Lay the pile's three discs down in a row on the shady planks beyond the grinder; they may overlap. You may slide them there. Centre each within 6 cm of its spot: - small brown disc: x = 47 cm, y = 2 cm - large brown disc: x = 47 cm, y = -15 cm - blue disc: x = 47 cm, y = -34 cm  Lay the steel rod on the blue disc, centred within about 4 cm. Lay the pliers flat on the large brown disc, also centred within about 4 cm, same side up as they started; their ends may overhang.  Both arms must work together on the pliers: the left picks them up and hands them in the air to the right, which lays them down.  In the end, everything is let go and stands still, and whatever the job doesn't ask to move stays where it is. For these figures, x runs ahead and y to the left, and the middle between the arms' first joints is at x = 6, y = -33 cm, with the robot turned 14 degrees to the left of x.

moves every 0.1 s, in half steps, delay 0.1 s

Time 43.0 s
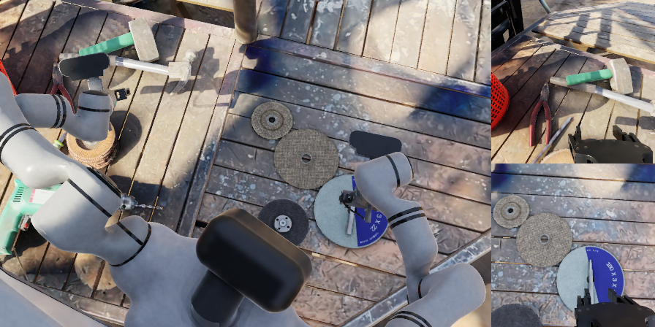C569 R560820350502599513598500481039e575740289 L418821417486583555597501523063e394718356

L480502501500494500500
L483500502
L483500502502494499500
L481500503502494499500e492510488
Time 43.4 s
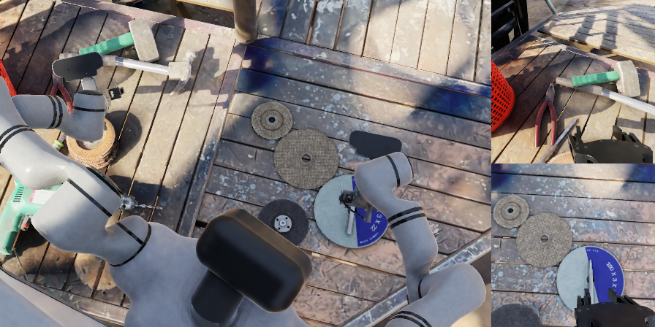C569 R560820350502599513598500481039e575740289 L415822418485582555596500526063e393718355

L483502502503496501500
L487506497
L493504499
hold
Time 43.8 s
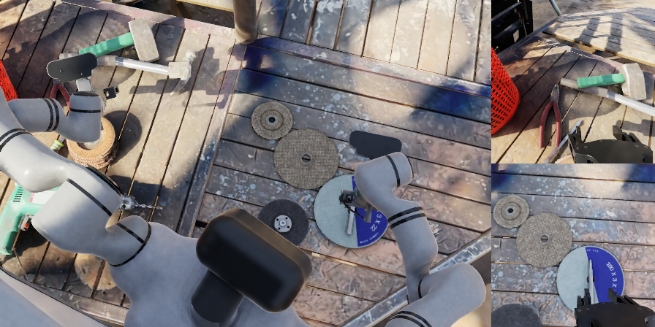C569 R560820350502599513598500481039e575740289 L412822418483582555596500529063e392719353

hold
hold
L474506493500496500500
L450510486500494500500
L434516480498492501500
